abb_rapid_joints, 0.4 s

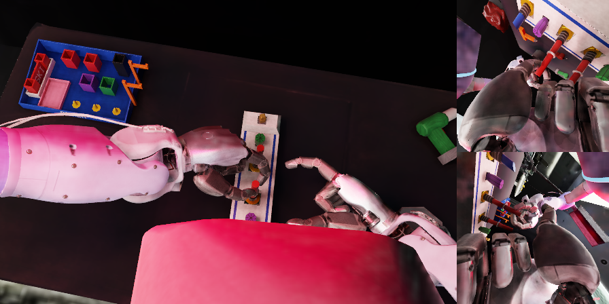R joints 88 -62 -38 113 -40 -29 26, 328 -55 153, -12 95 -28, -97 -4 25, 94, tips -65 -36 198, -66 -149 200, -28 -75 101, -8 -76 93, 11 -84 84. L joints 105 -40 -48 102 -61 -26 19, 346 7 131, -32 -63 -71, 89 -46 1, 11, tips -43 86 191, -43 104 191, -28 79 96, -7 80 91, 13 87 82. Camera 172 37 790, 34 4 -94, 13 -99 0
T_ROB_R: MoveAbsJ [87.5,-61.9,-38.4,112.8,-40.5,-28.8,26.2], vmax, fine, tool0;
T_ROB_R: g_MoveTo 94.0;
T_ROB_R: Set_thumb [-65.2,-35.7,198.2];
T_ROB_R: Set_index [-66.3,-149.1,200.0];
T_ROB_R: Set_middle [-28.2,-74.6,101.0];
T_ROB_R: Set_ring [-8.3,-75.7,92.6];
T_ROB_R: Set_little [11.3,-83.8,83.7];
T_ROB_L: MoveAbsJ [104.7,-39.9,-48.2,102.4,-61.1,-26.1,18.6], vmax, fine, tool0;
T_ROB_L: g_MoveTo 10.8;
T_ROB_L: Set_thumb [-43.4,85.6,191.1];
T_ROB_L: Set_index [-43.3,104.4,190.6];
T_ROB_L: Set_middle [-27.6,78.8,96.4];
T_ROB_L: Set_ring [-6.8,79.9,90.6];
T_ROB_L: Set_little [12.5,86.6,82.0];

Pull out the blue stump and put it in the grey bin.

T_ROB_R: MoveAbsJ [91.3,-65.6,-44.5,118.0,-47.7,-27.6,26.5], vmax, fine, tool0;
T_ROB_L: g_MoveTo 0.0;
